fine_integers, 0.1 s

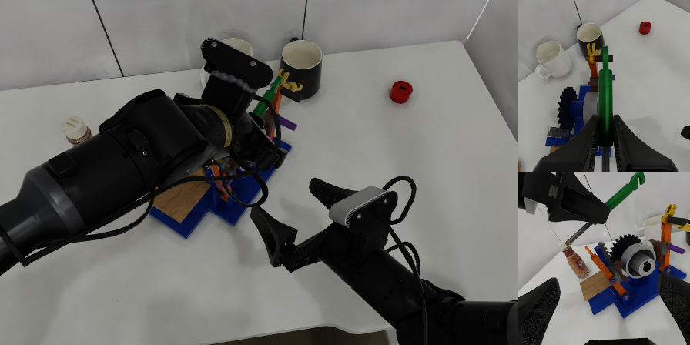R 257 -45 207, 80 57 -19, 49 -80 -35, 99. L 347 1 255, 59 -35 -73, -58 -81 -9, 14. Camera 24 15 687, 50 -4 -86, -8 -100 0
25735,-4540,20718,-20307,-2659,-14876,9921,34744,147,25526,26422,-9074,10778,1367

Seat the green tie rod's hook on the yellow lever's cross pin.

25590,-3566,18604,-21339,-4692,-15801,9980,37214,717,25544,27647,-9879,12333,0
